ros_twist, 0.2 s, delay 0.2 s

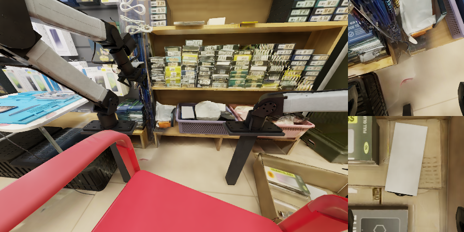R -180 -683 183, 43 -11 -90, -35 -94 -5, 97. L 209 227 510, 46 -16 -87, -33 -94 0, 98. Camera -393 12 669, 87 3 -50, 3 -100 -1

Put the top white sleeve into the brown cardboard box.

right_twist: {linear: {x: 0.000, y: 0.000, z: 0.000}, angular: {x: 0.00, y: 0.00, z: 0.00}}
right_gripper: {position: 0.098}
left_twist: {linear: {x: 0.000, y: 0.000, z: 0.000}, angular: {x: 0.00, y: 0.00, z: 0.00}}
left_gripper: {position: 0.098}
